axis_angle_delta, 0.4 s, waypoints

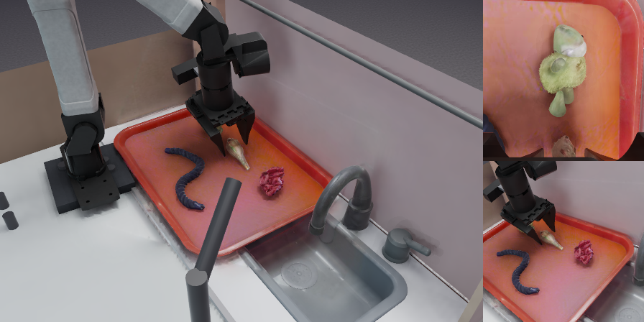R 273 -75 30, 17 20 -97, 98 5 18, 49. Camera -44 -704 557, 36 69 -63, 88 -47 0

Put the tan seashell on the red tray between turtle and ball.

position: 1.4 -0.4 5.2; rotation: -0.69 -0.72 0.03 6.4; gripper: 4.9
